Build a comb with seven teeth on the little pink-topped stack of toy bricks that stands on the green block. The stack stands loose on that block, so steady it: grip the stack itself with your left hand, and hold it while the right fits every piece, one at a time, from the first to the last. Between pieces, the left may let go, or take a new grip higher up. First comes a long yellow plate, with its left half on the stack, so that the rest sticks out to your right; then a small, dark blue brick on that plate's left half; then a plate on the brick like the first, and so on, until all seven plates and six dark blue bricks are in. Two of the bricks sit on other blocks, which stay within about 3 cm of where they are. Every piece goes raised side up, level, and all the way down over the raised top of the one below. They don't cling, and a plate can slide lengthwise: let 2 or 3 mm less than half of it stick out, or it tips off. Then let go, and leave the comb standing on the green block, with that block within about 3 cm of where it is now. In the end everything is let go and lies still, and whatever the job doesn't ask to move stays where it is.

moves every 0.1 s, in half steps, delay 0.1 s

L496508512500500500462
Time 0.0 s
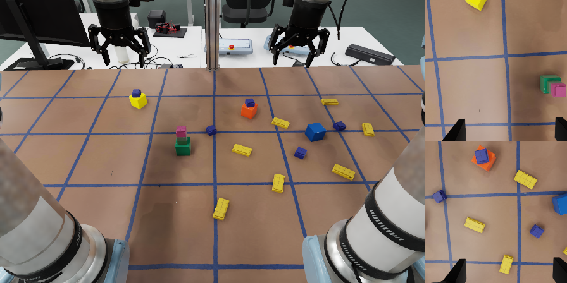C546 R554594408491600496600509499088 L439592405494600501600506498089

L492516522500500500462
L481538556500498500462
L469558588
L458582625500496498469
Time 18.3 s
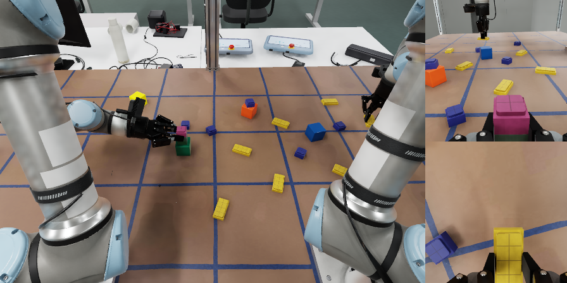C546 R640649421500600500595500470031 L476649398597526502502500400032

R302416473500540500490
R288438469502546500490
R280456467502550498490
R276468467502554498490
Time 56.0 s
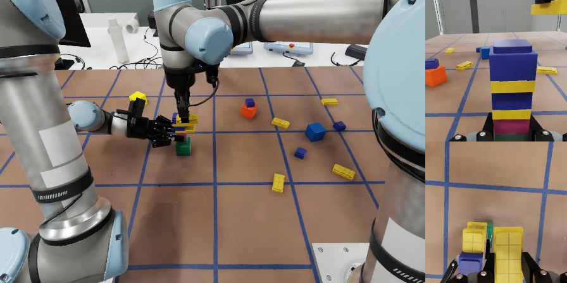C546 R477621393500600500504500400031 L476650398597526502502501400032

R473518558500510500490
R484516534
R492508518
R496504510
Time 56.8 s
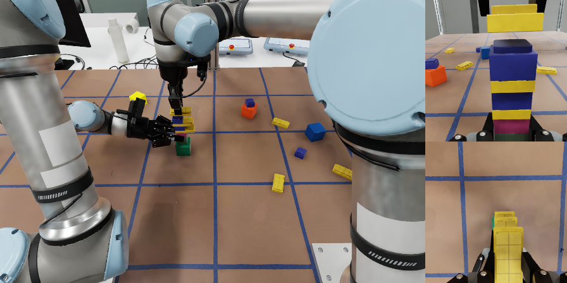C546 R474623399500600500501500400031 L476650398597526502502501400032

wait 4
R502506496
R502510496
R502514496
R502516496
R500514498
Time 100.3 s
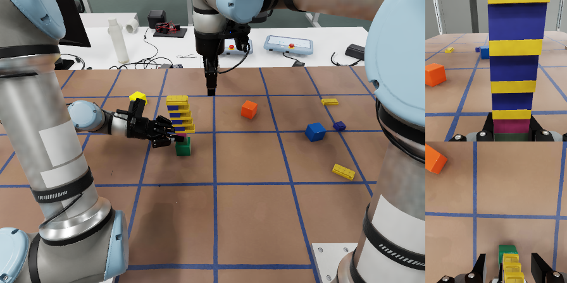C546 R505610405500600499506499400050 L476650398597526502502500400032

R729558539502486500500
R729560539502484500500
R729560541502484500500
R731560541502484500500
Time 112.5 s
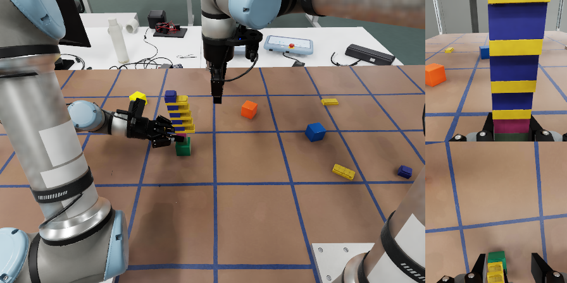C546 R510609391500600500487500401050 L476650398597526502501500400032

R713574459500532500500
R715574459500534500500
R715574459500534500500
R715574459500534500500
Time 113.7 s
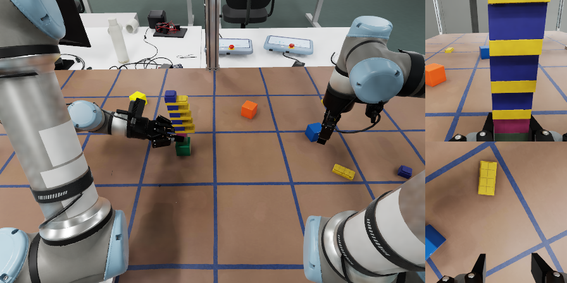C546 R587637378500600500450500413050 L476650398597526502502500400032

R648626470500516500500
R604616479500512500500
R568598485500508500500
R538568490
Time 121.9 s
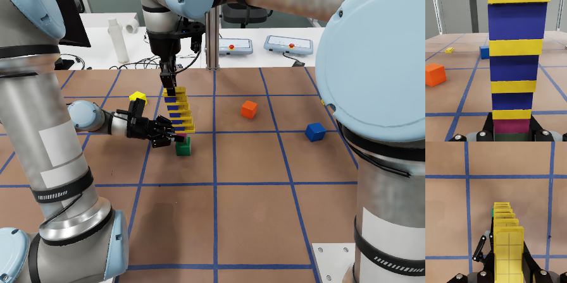C546 R471605398500600500502500400031 L476650398597526502502500400032

R500504500
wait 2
R500504500
R500504500
R500504500500502500519
R500502500500502500519
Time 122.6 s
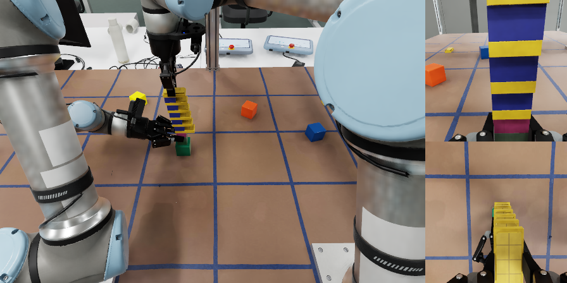C546 R471606398500600500502500400031 L476650398596526502501500400032

R500500498500502500519
R500496498500500500519
R500480500500500500512
R500464500
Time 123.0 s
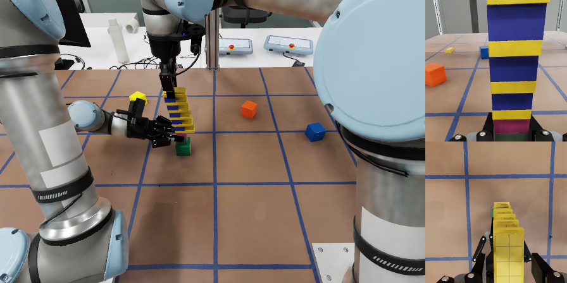C546 R471606398500600500501500400050 L476650398597526502502501400032

R522444496
R546428493
R598442487500504500500
R642460480500506500500
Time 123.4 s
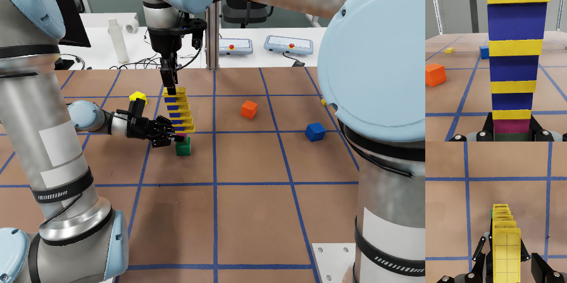C546 R474601398500600500501500400050 L476650398597526502502501400032

R680492474500510500500
R702516469500512500500
R714534469502514500500
R720544467502516500500
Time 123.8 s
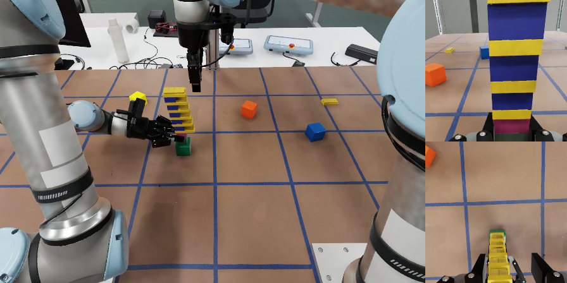C546 R496600395501600499497499400050 L476650398597526502502501400032

R722550467502518502500
R724552465500520502500
R724554465500522502500
R724556465500524500500
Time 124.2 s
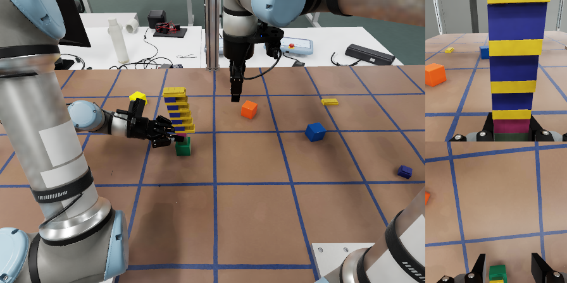C546 R523607391500600499489499401050 L476650398597526502502501400032

R722556465502524500500
R722556465502526500500
R722556465502526500500
R722556465502526500500
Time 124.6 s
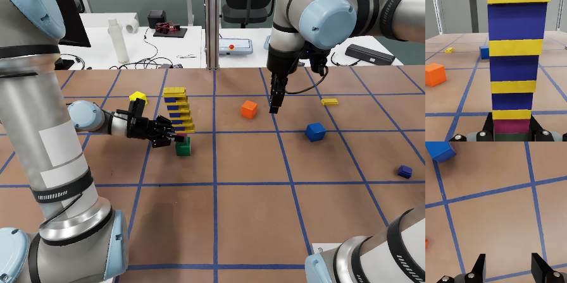C546 R549614387500600499479500402050 L476650398596526502502501400032

R722556465500526500500
R722556465500526500500
R722554465500526500500
R724554465502526500500
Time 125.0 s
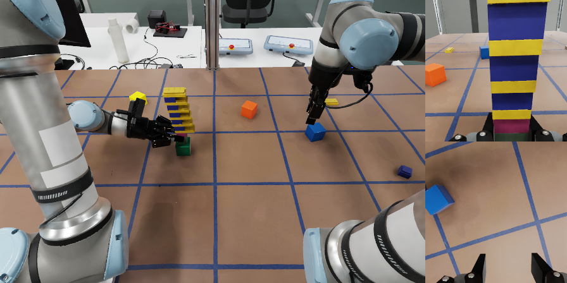C546 R580622383500600499467499406050 L476650398596526502502501400032

R724554467502526500500
R724556467502524500500
R724556467502524500500
R724556465502522500500
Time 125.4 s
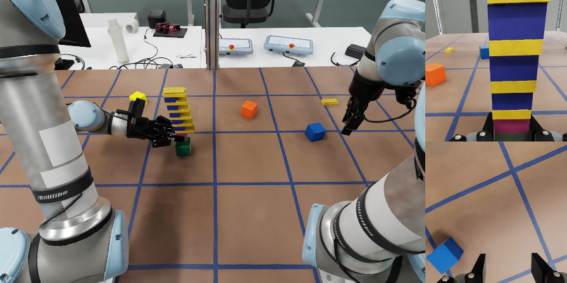C546 R606629379500600500458500409050 L476650398596526502502501400032

R724558465500522500500
R722562465500520500500
R718572465500518500500
R714584467500516500500
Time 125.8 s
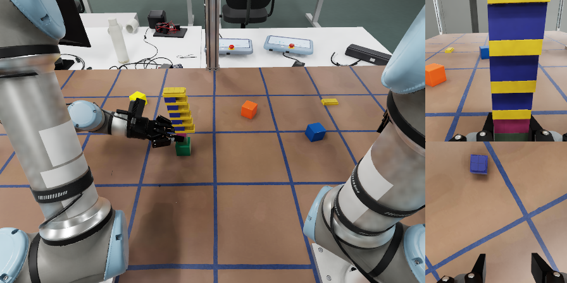C546 R633637376500600500450500413050 L476650398596526502502501400032

R688602472500514500500
R662616474500512500500
R616606481502508500500
R576594487
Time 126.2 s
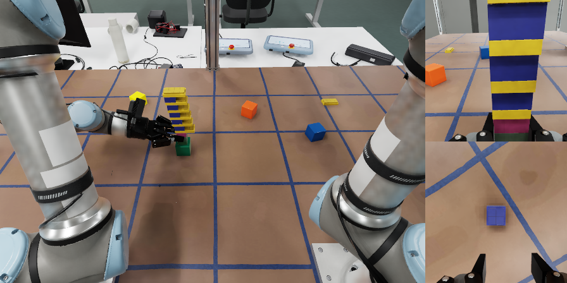C546 R651648373500600499446499416050 L476650398596526502502500400032

R544564493
R524540496
R512520498
R506508500
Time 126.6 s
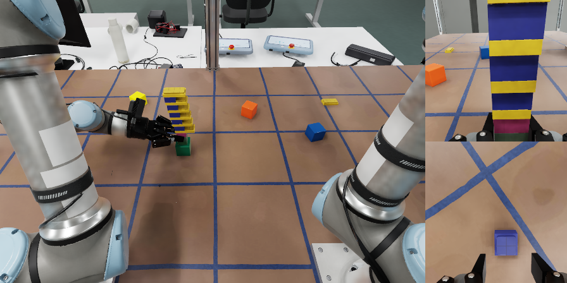C546 R657656372500600500445500416050 L476650398596526502502500400032

R504502500
hold
hold
hold
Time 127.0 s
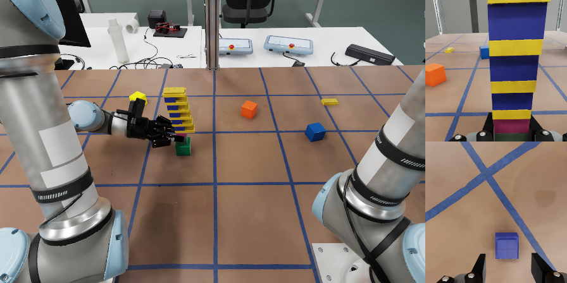C546 R657656372500600500445500416050 L476650398596526502502500400032

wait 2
R500512502
R500526500498502500500
R500548500
R496568498
R496566498
R496562498
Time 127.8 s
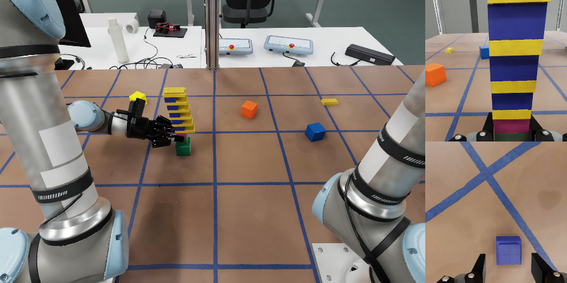C546 R657662372500600500444500417050 L476650398596526502502500400032

R498544498
R498528500
R498516500500500500460
R498508500500500500460
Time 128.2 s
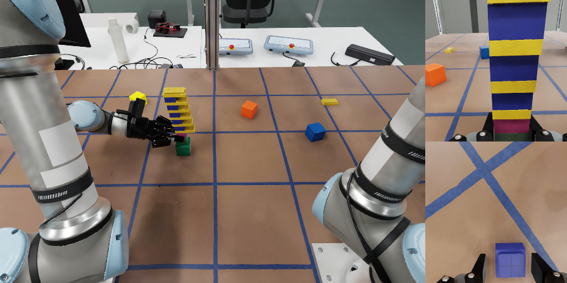C546 R657667372500600500444500417050 L476650398596526502502500400032

R498504500500500500460
hold
R498486500500500500466
R498472498500500500468
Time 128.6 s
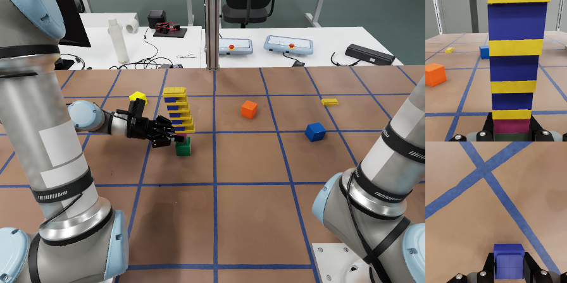C546 R657667372500600500444500417032 L476650398596526502502500400032

R490428500500498500468
R484386502500496500468
R446354509500494500490
R410336513500490500490
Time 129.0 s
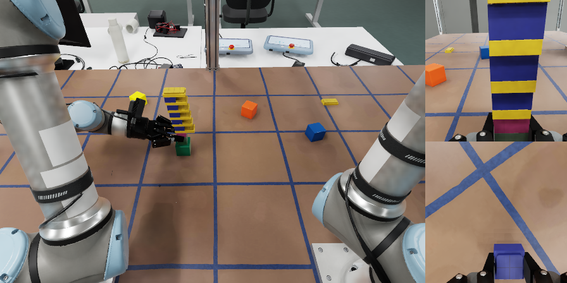C546 R656658372500600500445499416031 L476650398596526502502500400032

R366344518500488500490
R332358522500486500490
R306382524500484500490
R290402527500482500490
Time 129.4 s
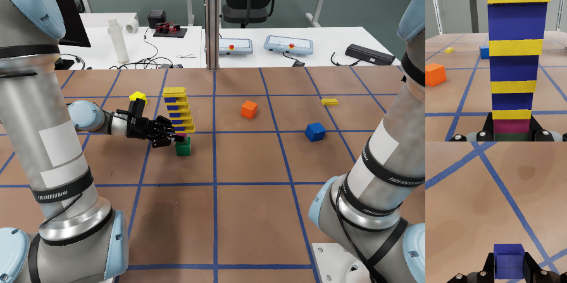C546 R639640375499600500449499414031 L476650398596526502502500400032

R282416527500480500490
R276426527500478498490
R274430527500476498490
R272432527500476498490
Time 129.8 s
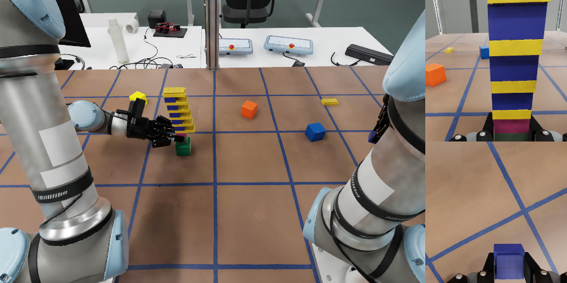C546 R613631378500600499457499410031 L476650398596526502502500400032

R272434527500474500490
R272434527502474500490
R270434527502474500490
R270434529500474500490
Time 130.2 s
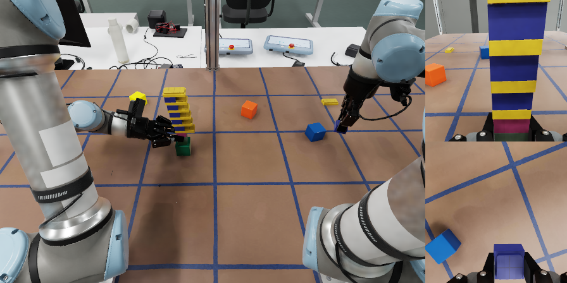C546 R582622383500600500468500405031 L476650398596526502502500400032

R270436529500474500490
R270436529500474500490
R270436527500474500490
R270436527500474500490
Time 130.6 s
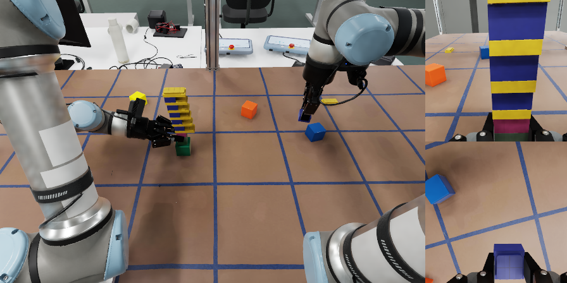C546 R555615386500600500479500402031 L476650398597526502502500400032

R268436527500474500490
R268436527500474500490
R268436529500476500490
R268436529500478500490
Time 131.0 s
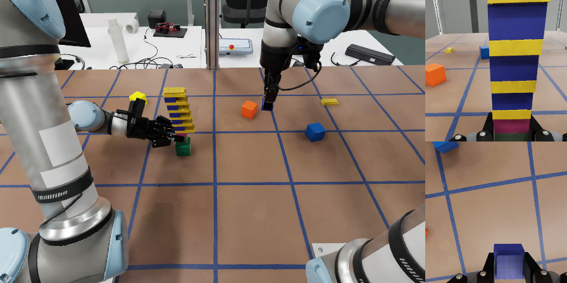C546 R531608390500600500488500401031 L476650398597526502502500400032

R268436529500480500490
R270438527500482500490
R270440527500484500490
R268442527500484500490
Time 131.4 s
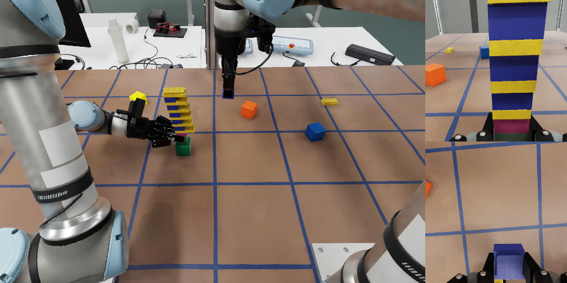C546 R504601394500600500496500400031 L476650398597526502502500400032

R280458527500488500490
R290474525500490500490
R336498518
R378518514
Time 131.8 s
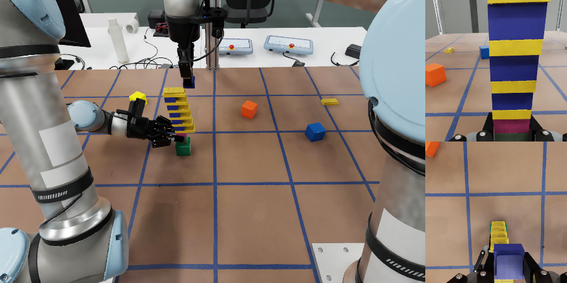C546 R476596397500600500501500400031 L476650398597526502502500400032

R424520507
R456516505
R478508502
R490504502
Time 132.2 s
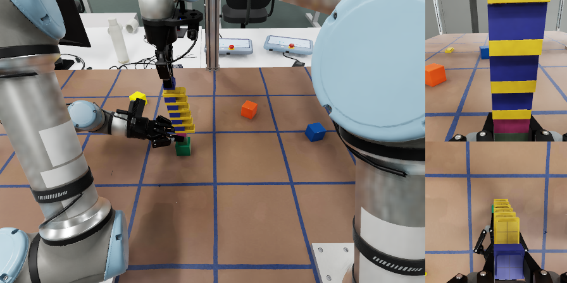C546 R469598398500600499502499400031 L476650398597526502502500400032

R496500500
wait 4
R500504498
R500508496500502500490
R500512496
R500514496
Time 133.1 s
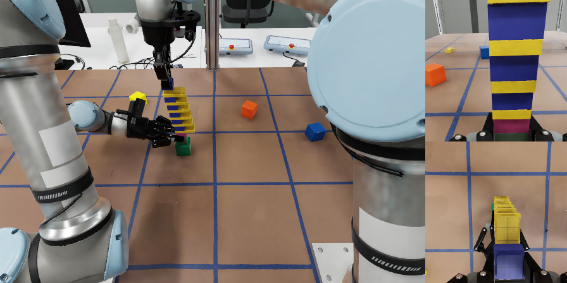C546 R468599398500600500502500400032 L476650398597526502502500400032

R500512498
R500512498
R500512500
R502512500
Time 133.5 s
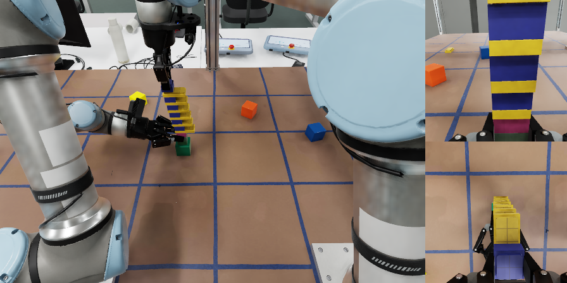C546 R468600398500600500501500400032 L476650398597526502502500400032

R502514500
R500514500
R500512500
R500510500
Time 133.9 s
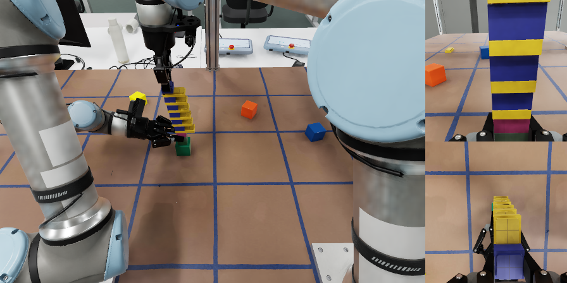C546 R468601398500600500501500400032 L476650398597526502502500400032

R502508500
R502506498
R502504498
hold
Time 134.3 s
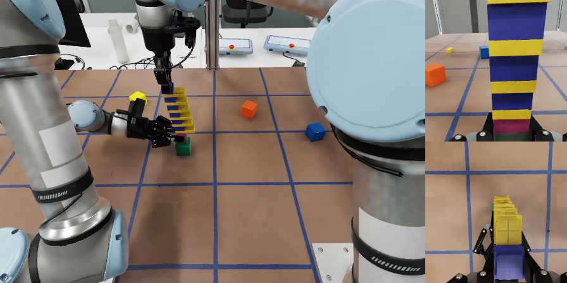C546 R468602398500600500501500400032 L476650398596526502501500400032

hold
hold
hold
R502500498500500498518
R502500498500500498518
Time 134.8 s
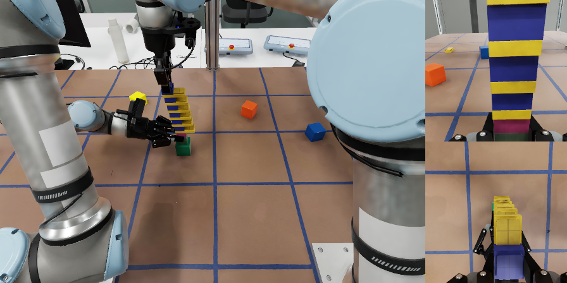C546 R468602398499600500501500400032 L476650398596526502501500400032

R502498498500500498518
R502494498500500498518
R500480500500500500512
R500464500
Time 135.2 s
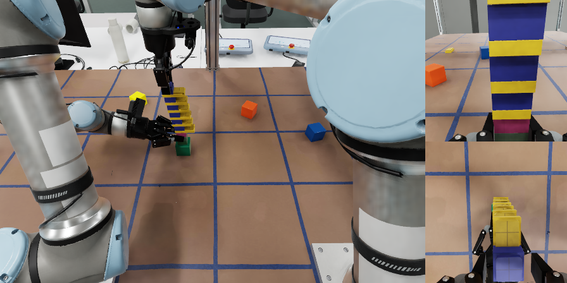C546 R468602398500600500501500400049 L476650398597526502502501400032

R516442508
R534424516
R580438535
R623456554
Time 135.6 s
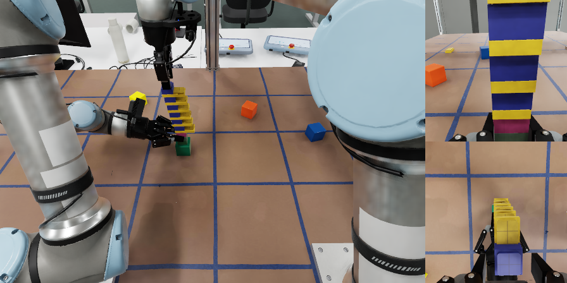C546 R472595400500600500501500400050 L476650398597526502502501400032

R661490570
R685520580
R697542585
R703554587
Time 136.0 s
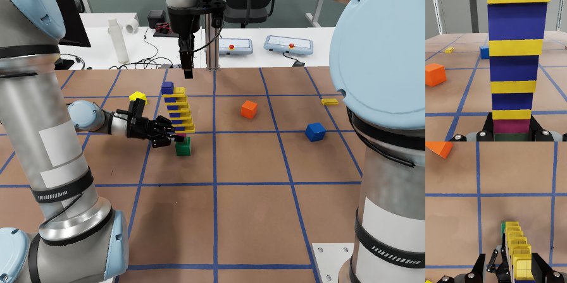C546 R489596408500600500501500400050 L476650398596526502502501400032

R707562587
R709564587
R709566589500498500500
R709566589
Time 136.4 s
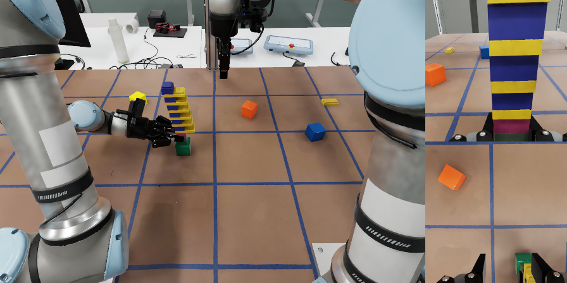C546 R514604419500600500501500400050 L476650398596526502501501400032

R709568589
R709568589
R709568589
R709570589
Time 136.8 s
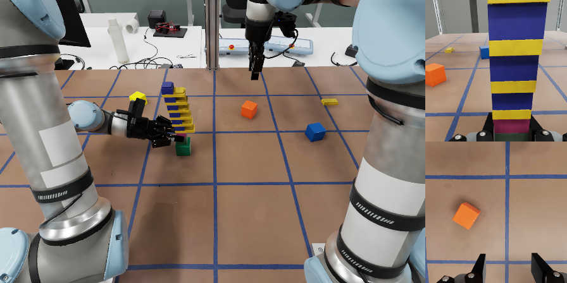C546 R539612429500600500502500400050 L476650398596526502501501400032

R709572589500498500500
R709572589
R709572589
R709572589
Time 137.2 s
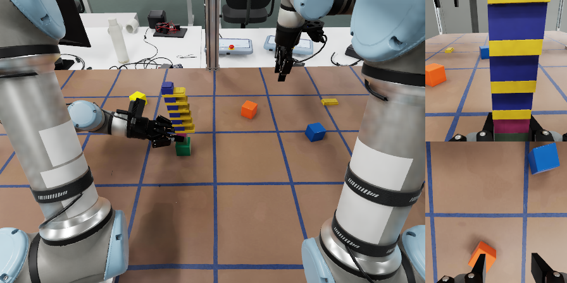C546 R564621440501600499503499400050 L476650398596526502501501400032

R709570589
R709570591
R709572591500498502500
R709574591
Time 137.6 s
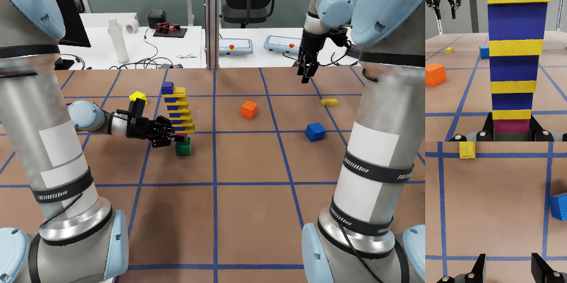C546 R588629451500600499503499400050 L476650398596526502501500400032

R703586589
R699596585
R675614576
R651626564
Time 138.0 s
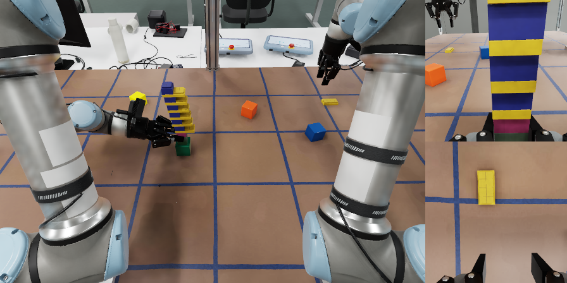C546 R615642463500600499504499400050 L476650398596526502502500400032

R609616547
R572600531
R542568517
R522542510
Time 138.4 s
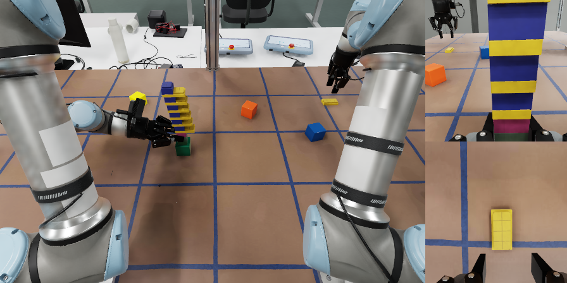C546 R625654467500600499504499400050 L476650398597526502502500400032

R512522506
R506510504
R504504502
hold
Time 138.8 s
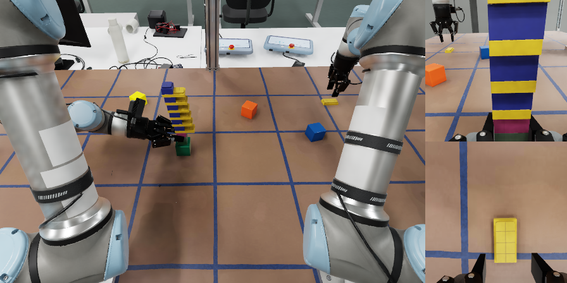C546 R626657467500600499504499400050 L476650398597526502502500400032

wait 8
R498510500
R498524500502498498500
R500546500
R498568500
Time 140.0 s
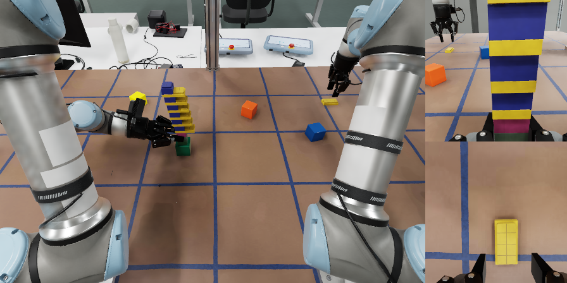C546 R626657468500600500504500400050 L476650398597526502502500400032

R498572498
R498566498
R500548498
R500532498
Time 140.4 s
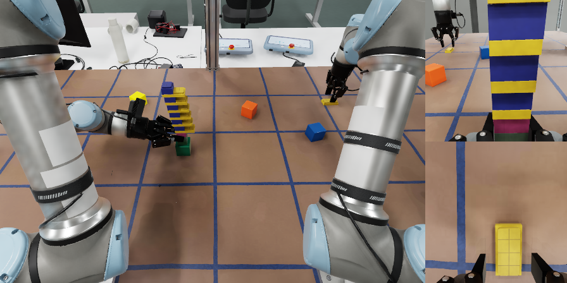C546 R626665468500600501504501400050 L476650398597526502502500400032

R500520498500500500460
R500512498500500500460
R500510498500500500460
R500508498
